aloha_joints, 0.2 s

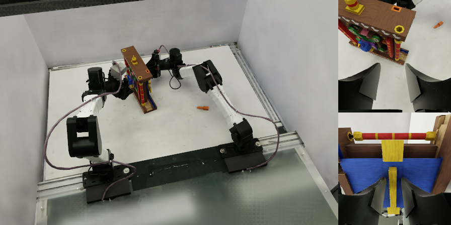R joints 19 159 117 43 -65 91, 513 49 112, 10 100 0, 0 0 -100, 31. L joints -9 69 45 -4 43 20, 322 151 208, 54 -77 -34, -82 -58 0, 50. Camera -595 162 1148, 61 -14 -78, -22 -98 0
[-0.149, 1.205, 0.785, -0.064, 0.754, 0.348, 0.59, 0.337, 2.769, 2.038, 0.752, -1.141, 1.594, 0.36]

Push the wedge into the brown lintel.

[-0.149, 1.205, 0.785, -0.064, 0.754, 0.348, 0.59, 0.337, 2.765, 2.032, 0.756, -1.184, 1.596, 0.37]
